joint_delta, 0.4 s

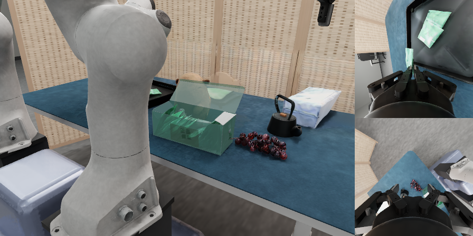R joints -23 -23 -19 -130 -8 107 50, 305 -560 364, -1 1 -100, -73 69 1, 85. L joints -10 14 -15 -134 53 116 -100, 459 193 122, 9 70 -71, -9 -70 -71, 4. Camera -301 -589 392, 76 52 -40, 56 -83 0

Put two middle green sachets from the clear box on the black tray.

L509542523512551520480496
